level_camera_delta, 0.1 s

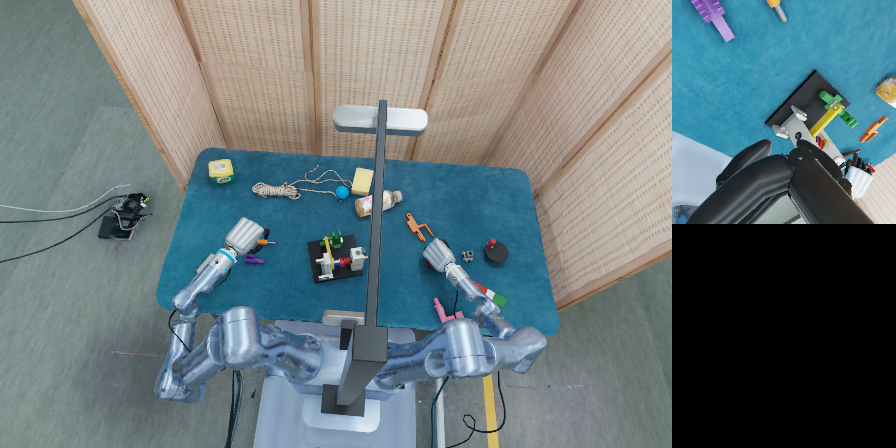R 393 1271 557, 15 98 16, -72 0 70, 31, tips -32 98 113, -52 121 134, -52 87 95, -55 85 65, -70 83 53. L -212 1108 527, 54 84 5, 51 -37 78, 22, tips 20 101 113, 44 115 137, 38 76 82, 48 74 63, 62 70 51. Camera 1297, 2 88 47, 100 -2 0

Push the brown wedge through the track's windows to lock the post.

R499506501500500500497t500500500i500500500 L500500500500500500506t500500500i500500500l500500500
